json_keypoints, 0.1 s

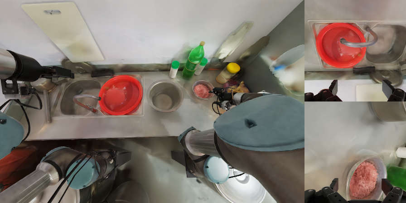R 424 -459 111, 50 27 -82, 68 47 56, 88. L 381 360 430, 48 0 -88, 0 100 0, 87. Camera 102 -9 776, 41 -1 -91, -2 -100 0
{"right": {"points": [364.7, -491.6, 209.5, 387.6, -484.0, 80.2, 460.8, -433.7, 140.9]}, "left": {"points": [323.8, 359.5, 535.7, 380.8, 413.5, 430.3, 381.1, 306.4, 430.0]}}

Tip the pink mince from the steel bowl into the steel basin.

{"right": {"points": [360.9, -490.7, 191.4, 383.0, -477.7, 62.4, 459.1, -434.0, 124.8]}}
